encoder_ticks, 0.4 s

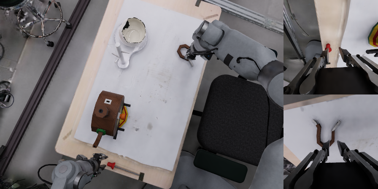R joints 68 29 -153 68 -86 31 32, 427 -632 47, 17 3 -99, -21 98 0, 28. L joints -43 -77 104 -85 151 15 -51, 414 2 47, -24 -16 -96, 41 -91 5, 34. Camera 399 -233 1037, 8 -11 -99, -78 -62 1
2818,2380,306,2824,1069,2398,2412,28,1556,1169,3231,1076,3771,2218,1471,34

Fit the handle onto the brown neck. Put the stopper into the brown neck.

2818,2380,306,2824,1069,2398,2412,28,1548,1147,3249,1053,3819,2230,1472,34
